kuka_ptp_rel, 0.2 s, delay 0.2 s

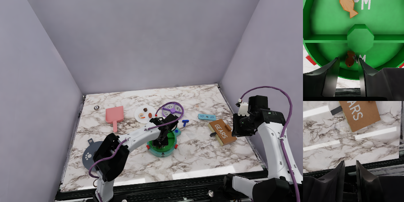R joints -20 67 70 -68 -4 -9, 220 -372 204, 41 -7 -91, -18 -98 0, 20. L joints -52 111 85 -52 -14 -47, 261 10 73, 32 -1 -95, -5 -100 -1, 33. Camera -100 73 882, 65 -4 -76, -9 -100 -2

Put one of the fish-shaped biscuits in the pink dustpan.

R: GRIP(20.3)
L: PTP_REL {A1 -0.01, A2 0.17, A3 0.05, A4 -0.05, A5 0.39, A6 0.47}
L: GRIP(32.3)
